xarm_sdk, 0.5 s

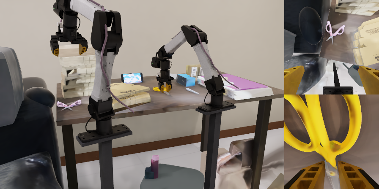R 372 -247 14, -2 0 -100, -39 -92 1, 20. L 270 356 303, 47 0 -88, 0 -100 0, 94. Camera -859 632 433, 83 -48 -28, -50 -86 -1
right.set_servo_cartesian([372.4, -246.7, 13.5, 179.6, 0.9, -23.2])
right.set_gripper_position(185)
left.set_servo_cartesian([269.9, 355.9, 303.4, 179.7, -27.7, 0.3])
left.set_gripper_position(850)

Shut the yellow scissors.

right.set_servo_cartesian([369.9, -246.1, 47.9, 179.7, 0.7, -39.3])
right.set_gripper_position(0)
